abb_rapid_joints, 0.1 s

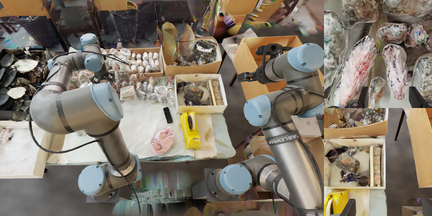R joints -72 -54 -112 -79 82 14, 371 -366 407, 46 -1 -89, 2 -100 2, 88. L joints -72 -105 -100 -76 91 2, 535 339 126, -15 -5 -99, 27 -96 0, 58. Camera -108 22 1032, 48 -2 -88, -1 -100 1
T_ROB_R: MoveAbsJ [-72.4,-54.2,-112.0,-78.9,82.5,14.2], vmax, fine, tool0;
T_ROB_R: g_MoveTo 87.6;
T_ROB_L: MoveAbsJ [-72.2,-105.4,-99.6,-75.5,90.9,2.1], vmax, fine, tool0;
T_ROB_L: g_MoveTo 58.1;

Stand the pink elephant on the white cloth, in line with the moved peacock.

T_ROB_L: MoveAbsJ [-74.7,-107.8,-97.0,-76.8,90.9,-0.6], vmax, fine, tool0;
T_ROB_L: g_MoveTo 57.4;
